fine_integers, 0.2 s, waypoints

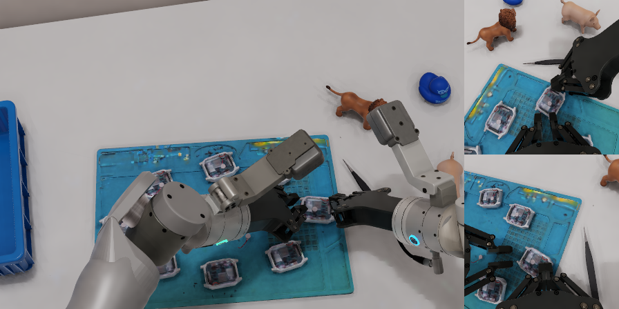R 501 -117 33, 54 43 -73, 36 -90 -26, 0. L 499 -62 42, 31 -66 -69, -91 -42 -1, 12. Camera 126 76 911, 47 -7 -88, -14 -99 0
50089,-11750,3335,-25897,-3656,-8987,0,49865,-6222,4210,21433,-13807,9314,1158

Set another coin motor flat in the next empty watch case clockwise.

48719,-10239,4034,-25530,-4803,-8721,0,48257,-1569,3957,22622,-12321,9836,1736
